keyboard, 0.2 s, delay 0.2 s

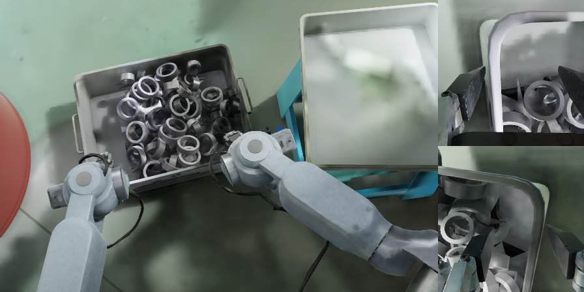R 36 1105 409, -10 92 37, 37 39 -84, 54. L -243 1107 349, -8 93 37, -24 -38 89, 72. Camera 1195, 0 93 36, 100 0 0

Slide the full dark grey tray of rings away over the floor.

R> a2 r7 w11 i1 x1 L> a3 r5 w8 i1 x2
